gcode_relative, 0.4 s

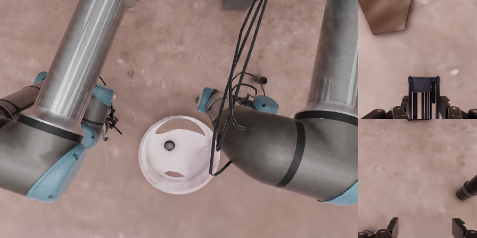R -384 -223 110, 40 -1 -92, -5 -100 -1, 76. L -467 263 89, 0 0 -100, 78 -63 0, 46. Camera -247 -4 1282, -18 -1 -98, 1 -100 1

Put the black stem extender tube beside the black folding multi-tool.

T1 G91 G1 X9.9 Y-52.8 Z-8.0 A-0.7 B-10.8 C3.8 S87.4
T2 G91 G1 X62.3 Y-93.8 Z0.2 A0.0 B0.1 C8.2 S5.5
